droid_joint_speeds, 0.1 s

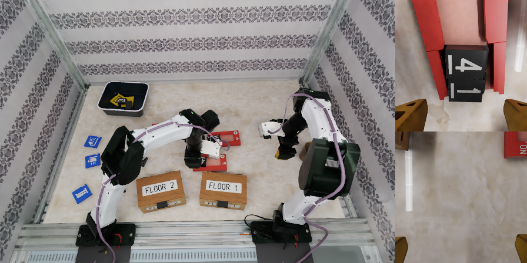R joints -11 94 78 -78 -18 -105, 279 -307 134, -2 32 -95, 100 6 0, 88. L joints -49 124 101 -66 1 48, 278 -12 51, 1 -1 -100, -99 12 -1, 62. Camera -167 -41 893, 56 2 -83, -1 -100 -3

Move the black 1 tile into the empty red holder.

[0.00, 0.00, 0.00, 0.00, 0.00, 0.00, 0.06, 0.01, 0.05, 0.01, 0.00, 0.02, 0.01, 0.33]
